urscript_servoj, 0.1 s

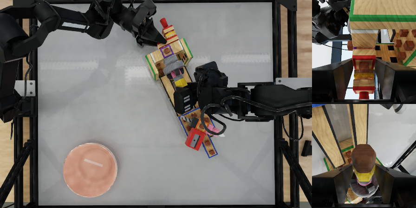R joints 0 84 45 -11 16 68, 50 -85 113, 28 61 -75, -35 79 51, 34. L joints 41 140 73 62 74 -87, 185 -24 112, -56 -83 -1, 0 1 -100, 31. Camera -5 -6 716, 1 1 -100, -1 -100 -1
servoj([-0.0026, 1.4624, 0.7919, -0.1989, 0.2730, 1.1880]) # right
rq_move(145) # right
servoj([0.7092, 2.4403, 1.2762, 1.0813, 1.2853, -1.5157]) # left
rq_move(155) # left

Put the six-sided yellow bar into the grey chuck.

servoj([-0.0168, 1.4720, 0.7977, -0.1912, 0.2736, 1.1757]) # right
rq_move(255) # right
servoj([0.7095, 2.4407, 1.2724, 1.0873, 1.2760, -1.5100]) # left
rq_move(255) # left
